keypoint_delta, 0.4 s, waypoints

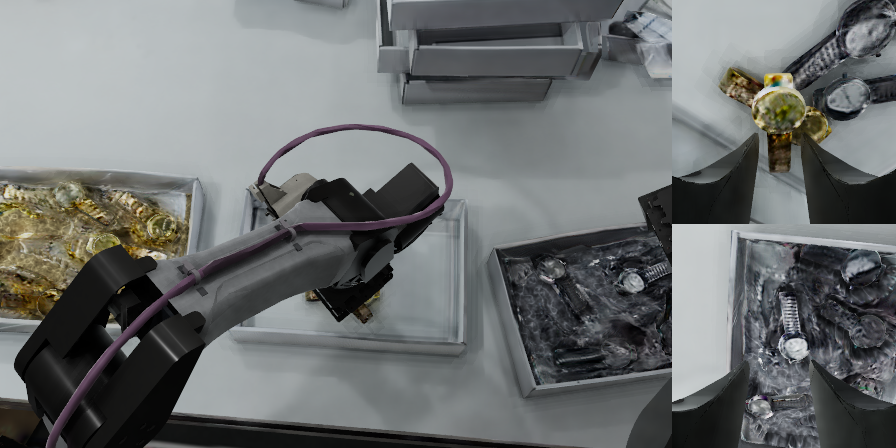R 377 752 321, 40 90 15, 26 4 -96, 45. L 14 825 288, -14 95 27, 77 -7 64, 31. Camera 861, 0 91 42, 100 0 0

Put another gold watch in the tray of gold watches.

R468497503492502497497500508 L502490502495500497504499505
